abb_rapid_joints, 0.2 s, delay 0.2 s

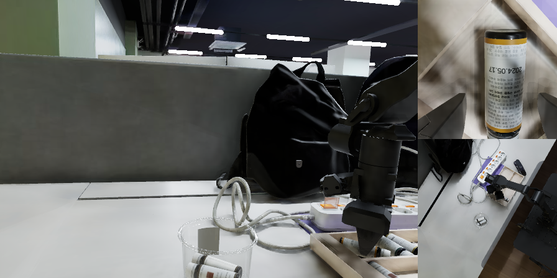R joints 0 131 98 -54 0 -43, 442 0 33, 5 0 -100, 68 -74 3, 43. Camera 38 377 261, 97 -21 -11, -21 -98 3
MoveAbsJ [0.0,130.7,98.0,-54.5,-0.1,-42.6], vmax, fine, tool0;
g_MoveTo 43.4;

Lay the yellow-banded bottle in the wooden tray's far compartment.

MoveAbsJ [0.0,129.0,101.7,-59.8,-0.1,-42.6], vmax, fine, tool0;
g_MoveTo 43.7;
